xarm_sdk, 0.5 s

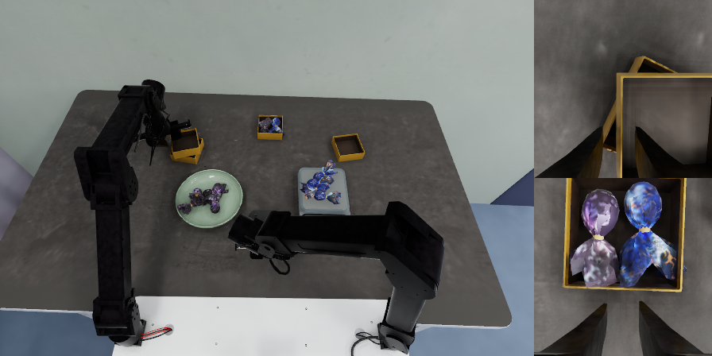R 200 -21 36, 33 -2 -94, -1 -100 1, 23. L 530 297 63, 22 -5 -97, 26 -96 11, 23. Camera -105 -11 827, 55 0 -83, 1 -100 0
right.set_servo_cartesian([200.3, -20.9, 35.8, 179.2, -19.4, -0.6])
right.set_gripper_position(222)
left.set_servo_cartesian([530.4, 297.3, 63.4, 173.6, -11.5, 16.5])
left.set_gripper_position(226)

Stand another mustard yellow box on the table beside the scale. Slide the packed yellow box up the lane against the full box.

right.set_servo_cartesian([203.6, -19.8, 20.0, 179.3, -21.0, -0.3])
right.set_gripper_position(209)
left.set_servo_cartesian([532.8, 298.3, 59.6, 172.0, -11.8, 16.9])
left.set_gripper_position(220)
